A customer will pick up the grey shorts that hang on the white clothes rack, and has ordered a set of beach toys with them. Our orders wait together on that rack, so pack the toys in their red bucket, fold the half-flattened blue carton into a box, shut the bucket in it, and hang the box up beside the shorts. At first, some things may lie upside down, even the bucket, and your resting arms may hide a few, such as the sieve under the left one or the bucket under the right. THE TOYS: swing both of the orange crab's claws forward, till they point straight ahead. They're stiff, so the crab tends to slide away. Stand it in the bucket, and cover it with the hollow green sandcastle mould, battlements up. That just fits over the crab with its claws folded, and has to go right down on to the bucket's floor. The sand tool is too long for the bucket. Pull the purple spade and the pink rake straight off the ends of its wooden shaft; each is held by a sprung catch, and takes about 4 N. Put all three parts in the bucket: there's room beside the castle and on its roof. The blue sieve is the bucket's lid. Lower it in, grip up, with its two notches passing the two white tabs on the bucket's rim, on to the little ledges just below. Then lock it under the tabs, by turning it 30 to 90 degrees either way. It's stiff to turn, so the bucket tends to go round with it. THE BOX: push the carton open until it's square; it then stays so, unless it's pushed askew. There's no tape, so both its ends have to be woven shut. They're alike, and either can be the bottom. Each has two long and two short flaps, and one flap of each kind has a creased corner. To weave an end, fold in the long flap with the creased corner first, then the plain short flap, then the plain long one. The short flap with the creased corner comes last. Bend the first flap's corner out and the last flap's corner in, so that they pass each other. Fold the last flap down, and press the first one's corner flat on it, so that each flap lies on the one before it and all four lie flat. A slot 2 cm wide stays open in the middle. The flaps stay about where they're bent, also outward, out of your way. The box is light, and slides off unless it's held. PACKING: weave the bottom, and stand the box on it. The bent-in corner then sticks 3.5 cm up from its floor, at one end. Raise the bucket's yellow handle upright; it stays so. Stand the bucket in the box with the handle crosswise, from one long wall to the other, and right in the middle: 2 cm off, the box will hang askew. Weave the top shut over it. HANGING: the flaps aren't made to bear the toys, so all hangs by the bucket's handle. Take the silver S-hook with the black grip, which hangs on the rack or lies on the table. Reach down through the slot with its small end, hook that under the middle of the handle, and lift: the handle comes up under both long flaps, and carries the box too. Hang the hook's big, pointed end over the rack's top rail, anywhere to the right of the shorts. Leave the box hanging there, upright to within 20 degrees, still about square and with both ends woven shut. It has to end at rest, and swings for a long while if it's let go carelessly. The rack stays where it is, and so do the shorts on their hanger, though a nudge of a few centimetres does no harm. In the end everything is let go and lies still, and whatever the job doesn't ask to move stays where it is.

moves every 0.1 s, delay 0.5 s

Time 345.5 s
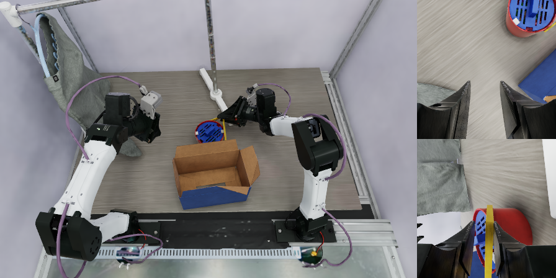C560 R506710402419537546544590506023 L450686371544565562582499443035

R501511486499503467500
R501509485500503467500
R500509486500503468500
R500511486500503468500
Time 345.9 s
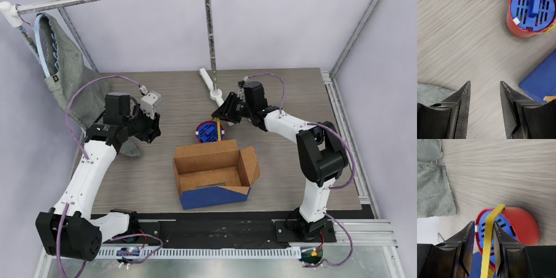C560 R501706400432553551565575510023 L450686371544565562582499443035

R501515488499503467500
R502521489499504466500
R503525489498504467500
R506526489497504472500
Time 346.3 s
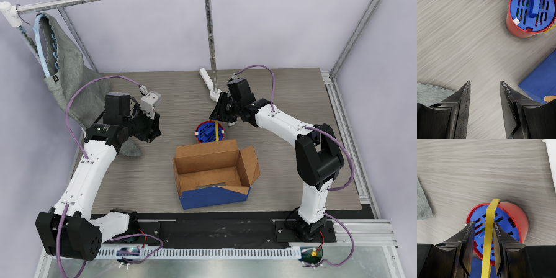C560 R499705397450568554584553511023 L450686371544565562582499443035

R508526490496504477500
R508526492496505480500
R504525492497505481500
R500524492497504482500
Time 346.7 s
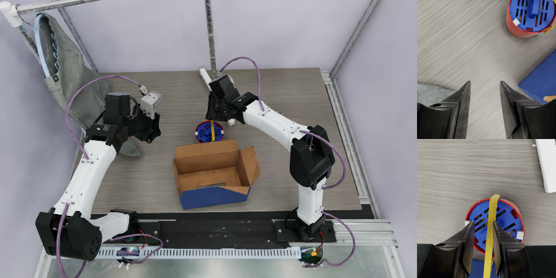C560 R496701395470575559595528513023 L450686371544565562582499443035

R500523492497503485500
R503523493496503489500
R505523494496503491500
R505523495496503492500
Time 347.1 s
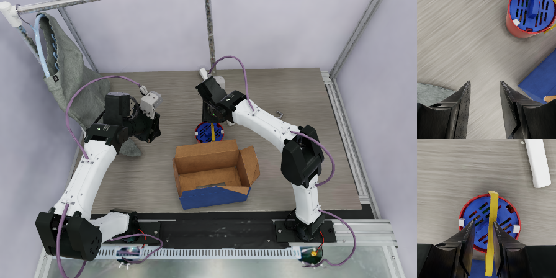C560 R496701393481578560598515511023 L450686371544565562582499443035

R504523495496503493500
R503523495496502493500
R503523495496502494500
R503523495496502494500
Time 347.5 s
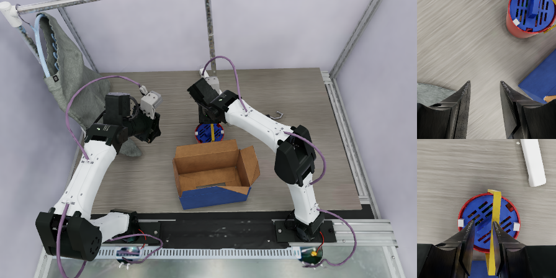C560 R494701393488578561599507511023 L450686371544565562582499443035

R503523495496502494500
R503523495496502494500
R502523495496502494500
R503522495496502494500
R502522495495502495500
R502521495495501495500
R502521495494501496500
R501521495494501496500
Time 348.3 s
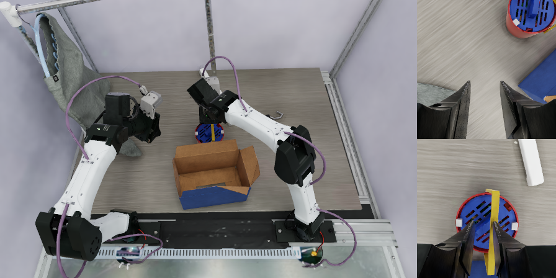C560 R495702393490578561599506510023 L450686371544565562582499443035

R501521495494501496500
R501521495495501496500
R501521495495501497500
R501521495495501497500
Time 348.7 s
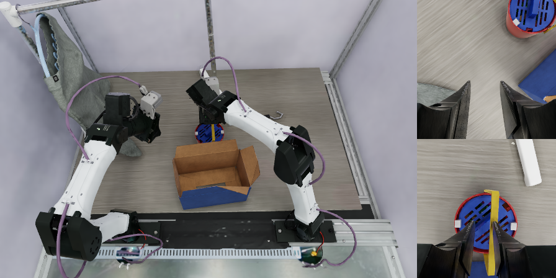C560 R495702393492578562600504509023 L450686371544565562582499443035

R501521495495501497500
R501521495495501497500
R501521495495501497500
R501521495495501497500
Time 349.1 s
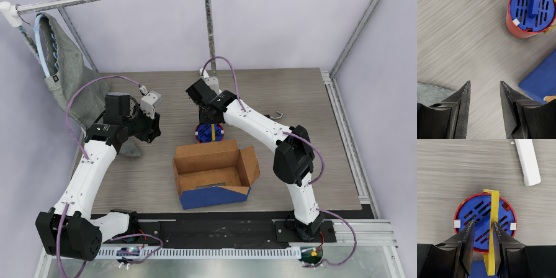C560 R495702393492578562600503509023 L450686371544565562582499443035

R502515491493502501511
R503509486492504505511
R502506489493502506520
R501504491494499506513
R502504491495498503509
R503503491496498502500
R500506492497498500500
R499510494498499499500
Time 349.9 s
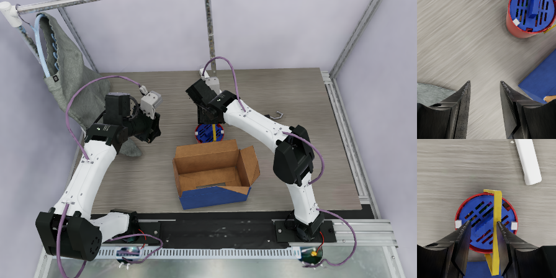C560 R495702393492578562600505506035 L450686371544565562582499443035

R498510494
R498513495
R497515495498499498500
R496516495497499499500
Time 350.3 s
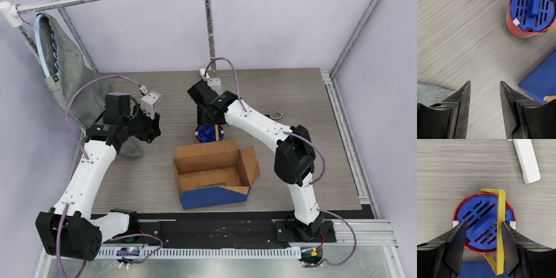C560 R496703392493579561600505505046 L450686371544565562582499443035

R494514493496498500500
R494513491495497500500
R494513491496498495484
R494513490496498489484
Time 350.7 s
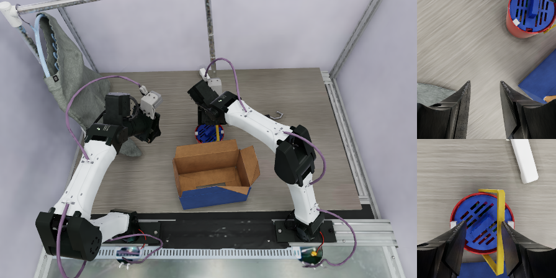C560 R497703393494579562600504504046 L450686371544565562582499443035

R491512491496498492473
R488512491495497497484
R492512491495497500473
R493509492495498501483
